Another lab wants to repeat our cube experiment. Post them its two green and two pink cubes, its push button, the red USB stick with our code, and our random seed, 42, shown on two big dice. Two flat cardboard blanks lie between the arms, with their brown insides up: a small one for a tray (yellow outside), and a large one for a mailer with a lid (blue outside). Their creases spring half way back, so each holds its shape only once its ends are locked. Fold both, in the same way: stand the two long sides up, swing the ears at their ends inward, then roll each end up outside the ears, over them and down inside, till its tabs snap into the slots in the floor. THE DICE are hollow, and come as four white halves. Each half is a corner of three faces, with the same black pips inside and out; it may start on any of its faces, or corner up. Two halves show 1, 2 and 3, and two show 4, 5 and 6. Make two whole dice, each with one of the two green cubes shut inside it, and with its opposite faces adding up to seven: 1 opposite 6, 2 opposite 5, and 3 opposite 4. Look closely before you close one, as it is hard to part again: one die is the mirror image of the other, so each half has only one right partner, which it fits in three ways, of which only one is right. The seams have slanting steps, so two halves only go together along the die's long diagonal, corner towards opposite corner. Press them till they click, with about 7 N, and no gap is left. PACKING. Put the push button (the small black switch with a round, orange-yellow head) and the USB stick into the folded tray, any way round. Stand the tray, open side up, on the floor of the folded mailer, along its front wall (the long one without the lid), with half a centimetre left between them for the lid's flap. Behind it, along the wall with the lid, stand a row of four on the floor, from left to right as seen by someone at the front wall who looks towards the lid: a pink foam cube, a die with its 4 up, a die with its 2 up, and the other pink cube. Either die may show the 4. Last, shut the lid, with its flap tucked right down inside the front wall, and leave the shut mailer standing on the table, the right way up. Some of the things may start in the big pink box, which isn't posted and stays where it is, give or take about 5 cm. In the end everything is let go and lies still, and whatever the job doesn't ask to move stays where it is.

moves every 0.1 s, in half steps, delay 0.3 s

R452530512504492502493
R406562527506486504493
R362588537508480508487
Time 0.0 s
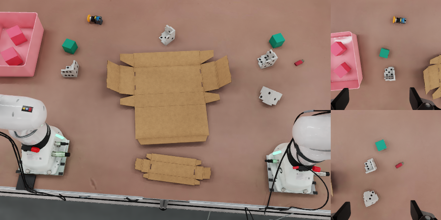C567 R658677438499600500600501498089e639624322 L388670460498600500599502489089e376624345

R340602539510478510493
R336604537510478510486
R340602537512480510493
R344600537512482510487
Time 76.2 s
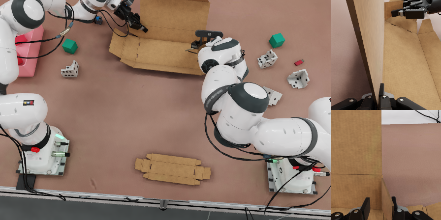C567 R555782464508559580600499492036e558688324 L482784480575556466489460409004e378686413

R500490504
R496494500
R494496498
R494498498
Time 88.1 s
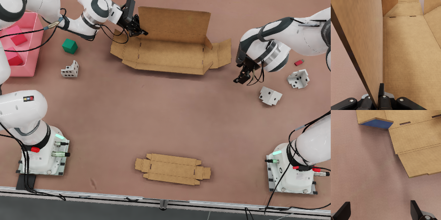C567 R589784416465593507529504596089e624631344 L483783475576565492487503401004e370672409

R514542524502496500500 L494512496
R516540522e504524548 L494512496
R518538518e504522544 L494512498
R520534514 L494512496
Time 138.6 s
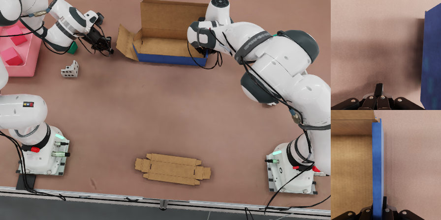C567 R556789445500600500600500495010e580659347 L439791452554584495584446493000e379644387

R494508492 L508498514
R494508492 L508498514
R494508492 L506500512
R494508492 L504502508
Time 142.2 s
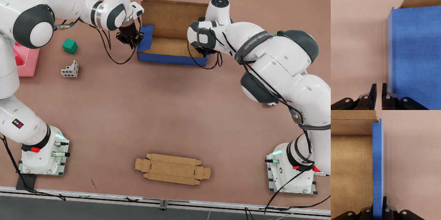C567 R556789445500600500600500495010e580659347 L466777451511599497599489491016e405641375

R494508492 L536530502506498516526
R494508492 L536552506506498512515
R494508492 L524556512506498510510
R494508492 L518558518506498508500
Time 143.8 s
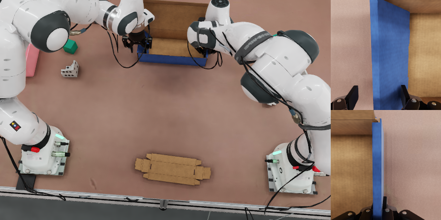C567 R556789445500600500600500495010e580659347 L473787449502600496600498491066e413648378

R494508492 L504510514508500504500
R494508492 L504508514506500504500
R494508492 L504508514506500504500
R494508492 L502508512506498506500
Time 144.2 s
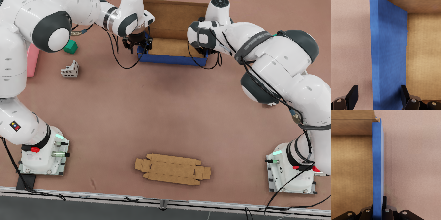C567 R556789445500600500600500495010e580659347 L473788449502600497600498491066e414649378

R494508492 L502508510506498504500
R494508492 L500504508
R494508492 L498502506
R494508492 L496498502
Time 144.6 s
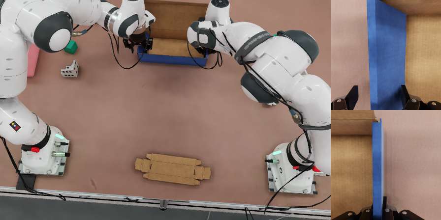C567 R556789445500600500600500495010e580659347 L473789450501600499600499491066e415649378

R494508492 L496498502
R494508492 L498496500
R494508492
R494508492
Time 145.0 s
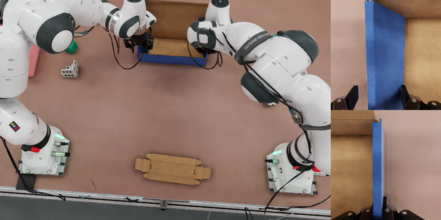C567 R556789445500600500600500495010e580659347 L474790451500600500600500492066e416650378

R494508492
R494508492
R494508492
R494508492
R494508492
R494508492
R494508492
R494508492
R494508492
R494508492
R494508492 L498498498498500500460
R494508492 L498498498498500500460
R494508492 L498498498498500500460
R494508492 L498498498498500500460
R494508492 L498498498498500500464
R494508492 L498498498498500500474
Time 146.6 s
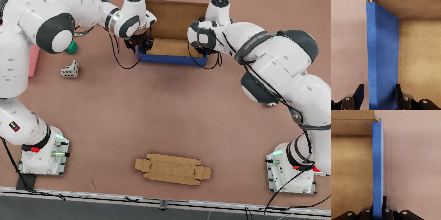C567 R556789445500600500600500495010e580659347 L474790451500600500600500492043e416650378

R496508492 L496498498498500500483
R496508492 L502498498500500500491
R496508492 L502498498500500500491
R496508492 L502498498500500500491
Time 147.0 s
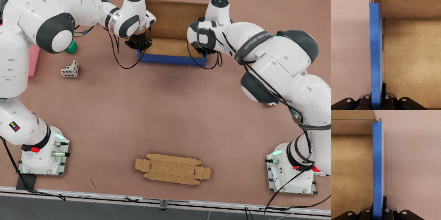C567 R556789445500600500600500495010e580659347 L473790451500600500600500492010e416650378

R496508492
R496508492
R496508492
R496508492
R496508492
R496508492
R496508492
R496508492
R496508492
R496508492
R496508492
R496508492
R498498496 L500496498
R500488498 L500490498
R490488478 L490490478
R480488456 L480490458
R471488438 L470494442
R467488426 L465496434
R469488428 L468496442
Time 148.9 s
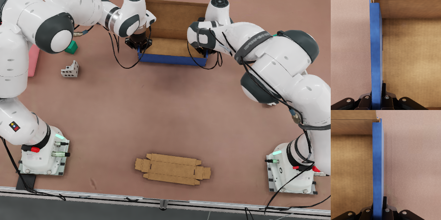C567 R556789445501600500600499495010e580659347 L473789451500600499600500492010e415650378

R473488432500506502490 L472494450
R477488438500506502490 L478494460
R482488444500508502490 L482494468
R484488450498508502490 L484494474
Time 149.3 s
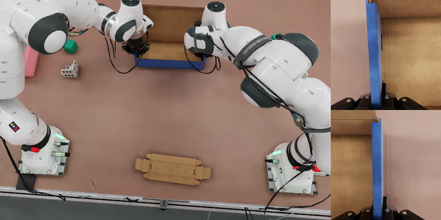C567 R553789439501600500600499498010e579658343 L469789442499600498600501493010e413646375

R486488452498508502490 L486494480
R488488454498508502490 L488494482
R490488460498508504490 L490494488
R492492464498506504490 L492500492
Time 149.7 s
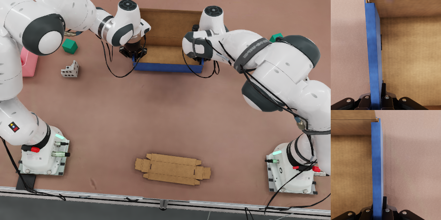C567 R550789435502600500600498498010e578656341 L467789438499600498600501492010e412643372

R494498468498506504490 L494504496
R496496470498506504490 L496504500
R496496470498508504490 L496504500
R496496470498508504490 L496504500
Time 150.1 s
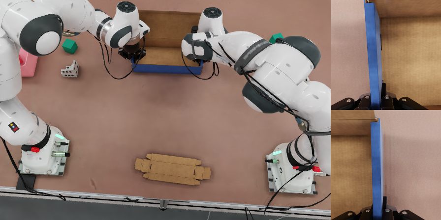C567 R549789433502600500600498498010e578656339 L466789435499600498600501492010e411642371

R496496470498508504490 L496504500
R496496470498508504490 L496502500
R496496470498508504490 L496502500
R496498470498508504490 L496500500
R496498470498508504490 L496498500
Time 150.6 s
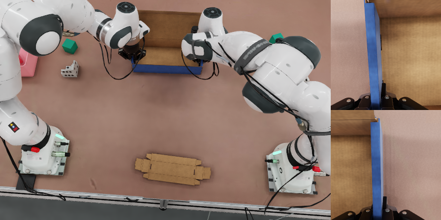C567 R549789433502600500600498498010e578656339 L466789435499600498600501492010e411642371

R496498470498508504490 L496498500
R496498470498508504490 L496498500
R496498470498508504490 L496498500
R496498470498508504490 L496498500
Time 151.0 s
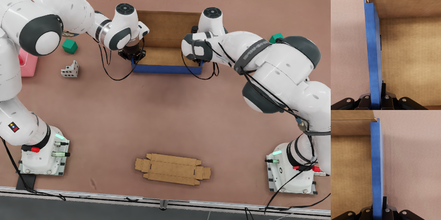C567 R549789433502600500600498498010e578656340 L466789435500600500600500492010e411642371

R496498470498508504490 L496500500
R496496470498508504490 L496500500
R496498470498508504490 L496500502
R496498470498508504490 L496500502
R496496470498508504490 L496500502
R496496470498508504490 L496500502
R496496470498508504490 L496500502
R496496470498508504490e528470506 L496500502
R496496470498508504490e548460524 L496500502
R496496470498508504490e570450541
R496496470498506504490e584448555
R498496470496506506490e588452559
R498496470496506506490e590458557
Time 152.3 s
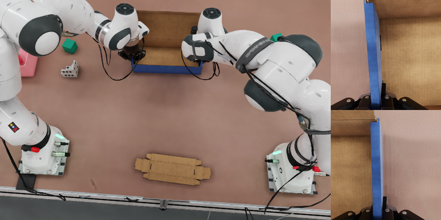C567 R549789433502600501600498497010e581654341 L466789435500600500600500492010e411642371

R500498470496506504491
R500498472496506504490
R500498472498506502491
R500498472498506500490
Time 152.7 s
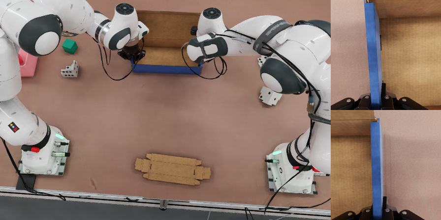C567 R549789433501600501600499497010e591649350 L465789435500600500600500492010e411642371

R500498472498506500490
R500498472498506500490
R500498472498506500491
R500498472498506500490
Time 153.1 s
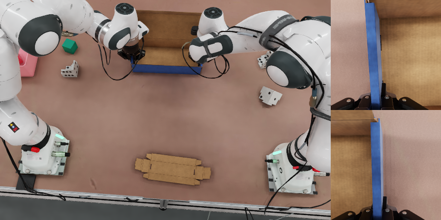C567 R549789433500600500600500497010e594648353 L465789435500600500600500492010e411642371

R500498478498506500516 L500500500500500500517
R502496484498506500516 L500500500500500500517
R502496490498506500516 L500498500500500500517
R496492500500506502506 L504496500500502498508
R490484510500506502500 L512496496
R486482510502506504500 L514496496
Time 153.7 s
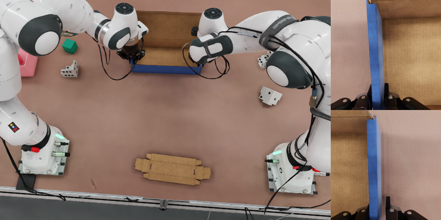C567 R550790432501600500600499497023e594649353 L464789436499600500600501492022e411642371

R484480508502506504500 L514496494
R484482508502506504500 L514496494
R484482508502506504500 L514498494
R484482508502506504500 L512498496
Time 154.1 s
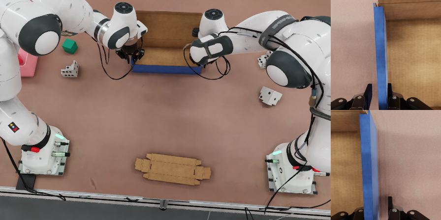C567 R551791432502600499600498497026e594649353 L464789436499600499600501493026e411642371

R484482506502506504500 L508500496
R486484502 L504500498
R490486500 L502502500
R496490496
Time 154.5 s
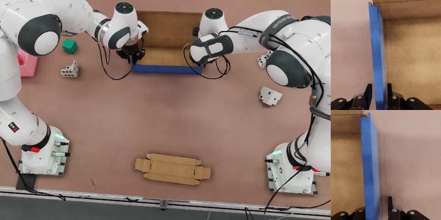C567 R550790432501600499600499496026e594649354 L465789435499600500600501491026e410642371

R500492496
R502494496
R504496496
R504498494
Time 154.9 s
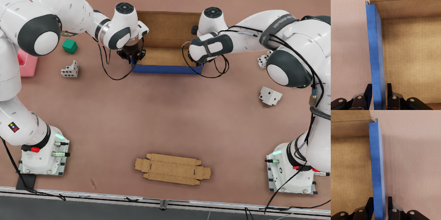C567 R548789433500600500600500494026e594649354 L465788435500600500600500491026e410641371

R506500494
R506500492
R504500494
R502500496
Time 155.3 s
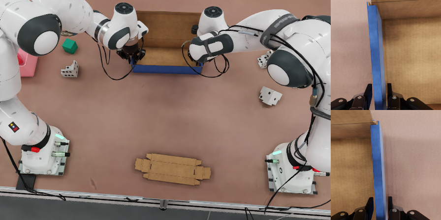C567 R548788433500600500600500494026e595648353 L465789435500600500600500491026e410641371

R502498498
hold
hold
hold
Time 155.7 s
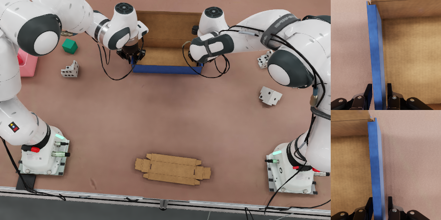C567 R549789433500600500600500494026e595648353 L465789435500600500600500491026e410641371

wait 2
R500466500 L500460500
R500432500 L500420500
R500400500 L500384498
R502380498 L498360494
R506368480498512504493 L512362448500500502505
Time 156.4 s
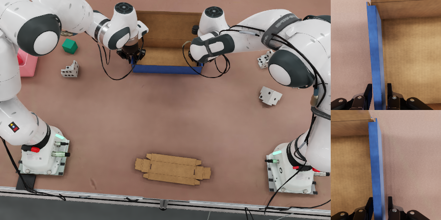C567 R549787433500600500600500495026e596647352 L465787436500600500600500491026e409641370

R506364460498522508493 L525374402500500504505
R509388410498534514485 L541410352500500504510
R513414368498540518491 L549440322502500506506
R519456332496546522483 L548464312504500506510
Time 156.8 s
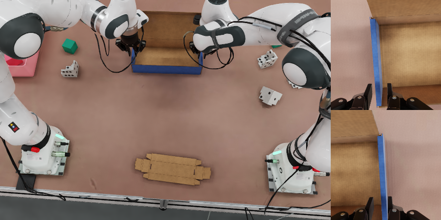C567 R548770433498600500600502492022e603640347 L468769434502600499600498491028e403634362

R520486318496548524491 L544478316504500506505
R521524328494546524490 L545486322504500506510
R517548342492546526500 L545490330506500506505
R509568384492542524500 L549494332506500504510
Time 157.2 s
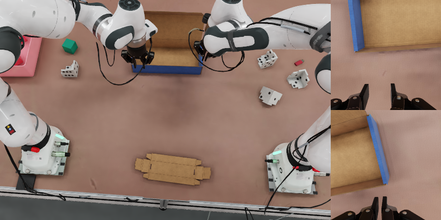C567 R549758417490599500596510473006e615630335 L478760407502600498599497490039e397628350

R503580424492538520500 L553498332506500504505
R498558464496526514500 L555504334506500502510
R494534494500512508500 L559508334506498502505
R488518512 L561516335506498500508
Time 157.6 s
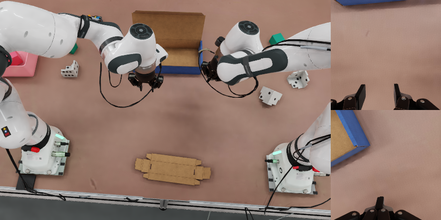C567 R552765394479598500586519452000e625626327 L486759378501600497599499488048e395627342

R486510516 L565526335506498500500
R486510516 L571540337506500502505
R486510514 L577552337506500502500
R486510514 L585568341
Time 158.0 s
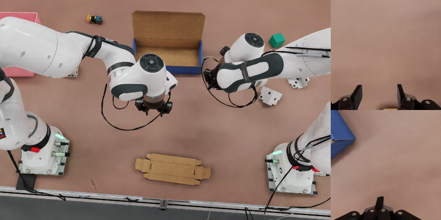C567 R553769389475597501581521445000e624626326 L493759354501600497599499487056e396626338

R488508512 L589580343e632558507
R490506512 L585596363e638570509
R496504508 L579608379500498502500
R500500506 L569614415
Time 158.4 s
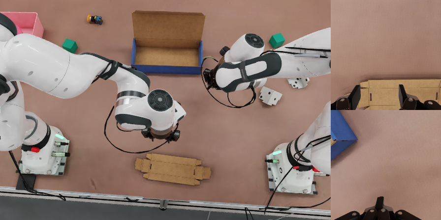C567 R552770390474597501581523446000e623626327 L501765324501600499599499486060e405629335

R502498502 L557616440
R502496500 L546586468
R502494496 L538554488
R502496496 L532526502506498500500
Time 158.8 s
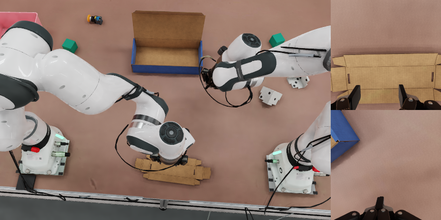C567 R551771392474597502581522445000e620627328 L508778306500600498599499485060e419637335

R502496496 L528508508508498498500
R502496496 L524504508508498498500
R502496496 L516506504506498500500
R502496496 L508510500
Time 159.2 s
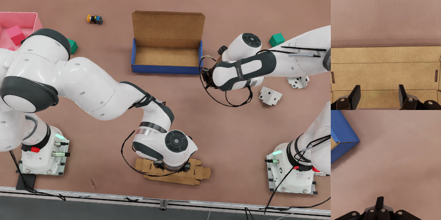C567 R551771392474597502581522445000e620627328 L510786302500600497599500485060e427643335

R502496496 L502512498
R502496496 L500510500
R502496496 L500506502
R502496496 L500500502
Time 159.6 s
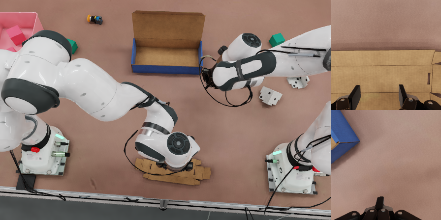C567 R551771392474597502581522445000e620627328 L513786303501600500599499486060e428643334

R502496496 L498496502
R502496496 L498494500
R502496496 L498494500
R502496496 L498496500
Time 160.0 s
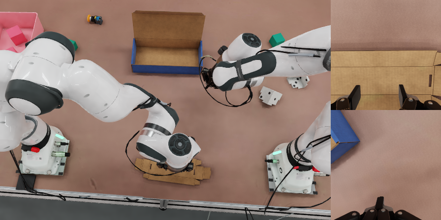C567 R551771392474597502581522445000e620627328 L513787303500600500599500486060e429644334

R502498496 L496496500
R502500496 L496496500
L496496500
L496496500
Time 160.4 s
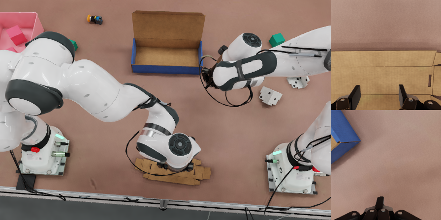C567 R551770392474597502581523445000e621627328 L513787303500600500599500486060e429644334

L496496500
L496496500
L496496500
L496496500
L496496500
L496496502
L496496502
L496498502
L496500502
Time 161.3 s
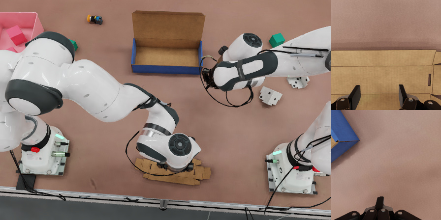C567 R552770391474597502581523445000e621627327 L513787303500600500599500486060e429644334

L496500502
hold
hold
hold
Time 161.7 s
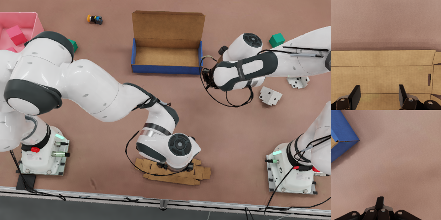C567 R552770391474597502581523445000e621627327 L513787303500600500599500486060e429644334

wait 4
L496520494
L490540490
L492544490
L498546490
L506544492
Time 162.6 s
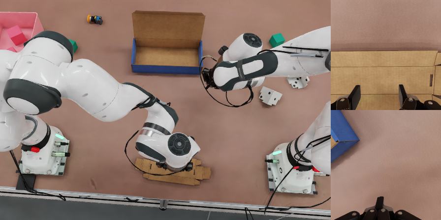C567 R552770391474597502581523445000e621627327 L512787303500600500599500486060e429644334

L512542494
L510544496
L508548498
L508542498
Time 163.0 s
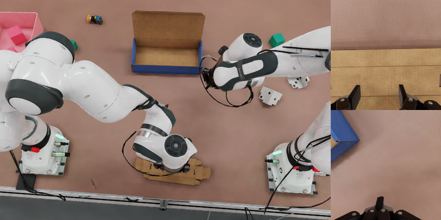C567 R552770391474597502581523445000e621627327 L510790303499600499599501485060e430645334

L510534496
L512528506
L516522516
L516520524
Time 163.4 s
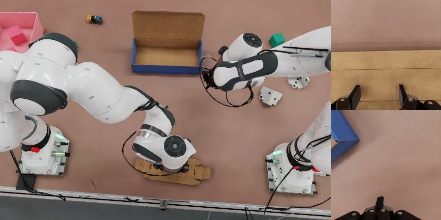C567 R552770391474597502581523445000e621627327 L509793303499600499599501485060e431646335

L516520518
L516520518
L514518518
L514518520
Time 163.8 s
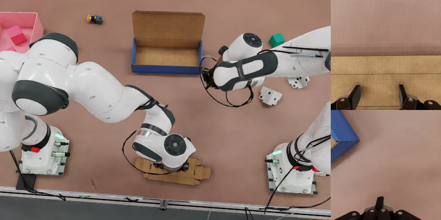C567 R552770391474597502581523445000e621627327 L509794305499600500599501486060e431646335

L514518522
L514518522
L514518516
L512518510
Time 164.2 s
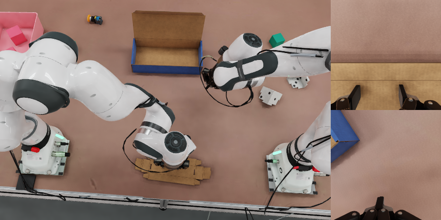C567 R552770391474597502581523445000e621627327 L510794307499600500599501487060e431646336

L512518504
L510518502
L510518502
L510518502
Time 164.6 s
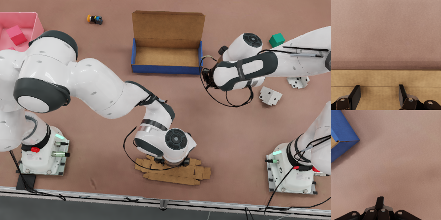C567 R551770391474597502581523445000e621627327 L510794309499600500599501487060e431646337

L510518502
L508518500
L508518500
L508518500
